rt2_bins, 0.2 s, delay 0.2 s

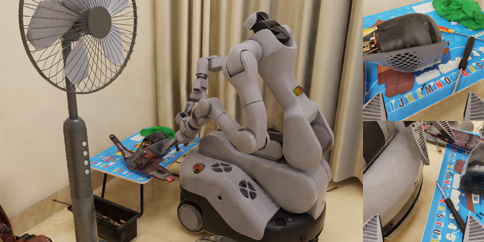R 431 -136 155, -23 58 -78, 93 36 -1, 119. L 393 102 80, 63 -22 -74, -34 -94 0, 119. Camera -689 1515 875, 56 -76 -34, -81 -59 0

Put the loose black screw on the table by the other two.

0 130 128 129 129 127 129 3 128 128 128 128 128 128 2
